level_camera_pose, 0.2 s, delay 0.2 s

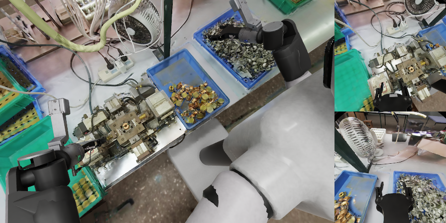R 225 607 579, -53 59 61, 74 -2 67, 70. L -267 602 79, -6 94 34, 97 -2 22, 58. Camera 736, 0 95 31, 100 0 0
R556652395447559561574498567070 L433650270494594534597498522058

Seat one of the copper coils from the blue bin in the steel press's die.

L426651264483595527585500553059
